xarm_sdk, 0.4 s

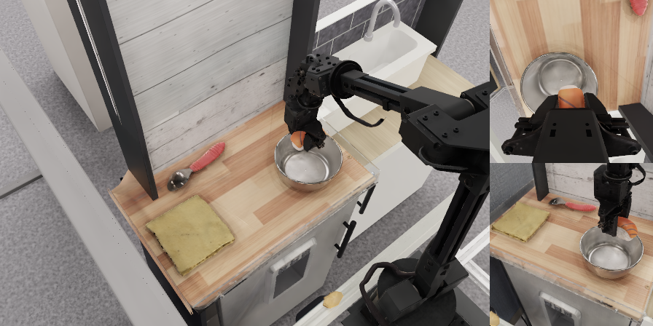R 301 -63 89, 3 -3 -100, 99 -13 3, 30. Camera -24 306 707, 45 -34 -83, -60 -80 0
arm.set_servo_cartesian([300.5, -62.6, 89.1, 178.3, 1.6, 82.3])
arm.set_gripper_position(505)

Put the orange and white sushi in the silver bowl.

arm.set_servo_cartesian([290.0, -58.2, 84.1, 179.2, 1.0, 85.8])
arm.set_gripper_position(286)
